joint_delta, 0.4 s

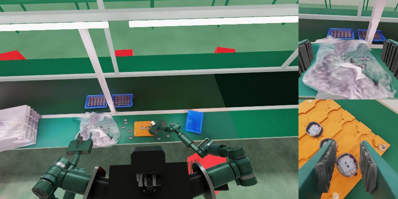R joints -69 90 69 -57 21 35 -18, 518 -37 56, 49 47 -74, 68 -73 -1, 27. L joints 116 99 -91 -122 26 28 -24, 363 461 284, 93 -1 -36, 1 -100 4, 80. Camera -137 1 1440, 56 -2 -82, -5 -100 -1

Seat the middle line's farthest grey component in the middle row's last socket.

R506510499526493484496473 L500500500500500500500499
